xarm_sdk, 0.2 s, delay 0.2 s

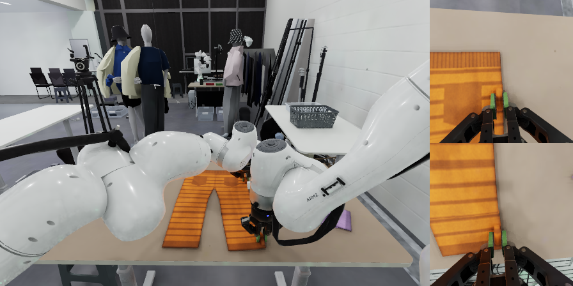R 335 -169 21, 14 -3 -99, 3 -100 4, 12. L 668 -157 22, 44 -12 -89, 1 -99 13, 12. Camera -158 -32 563, 92 2 -40, 1 -100 -1
right.set_servo_cartesian([334.9, -168.5, 20.8, 177.8, -7.8, 2.2])
right.set_gripper_position(124)
left.set_servo_cartesian([667.9, -156.8, 22.2, 171.4, -25.9, 4.5])
left.set_gripper_position(122)

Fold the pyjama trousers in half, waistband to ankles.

right.set_servo_cartesian([336.1, -140.3, 92.0, 178.0, -7.7, 2.0])
right.set_gripper_position(3)
left.set_servo_cartesian([671.7, -128.8, 107.6, 170.8, -25.8, 4.7])
left.set_gripper_position(1)
